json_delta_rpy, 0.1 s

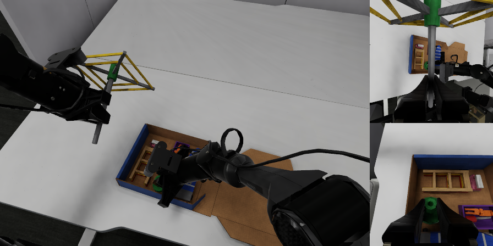R 269 77 43, 4 61 -79, 100 -6 0, 23. L 274 184 268, 29 -40 -87, 0 -91 42, 10. Camera 5 -61 689, 57 15 -81, 25 -97 0

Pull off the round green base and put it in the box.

{"right": {"position": {"x": 0.6, "y": -2.3, "z": -0.5}, "grip": 0.09}, "left": {"grip": 0.00}}
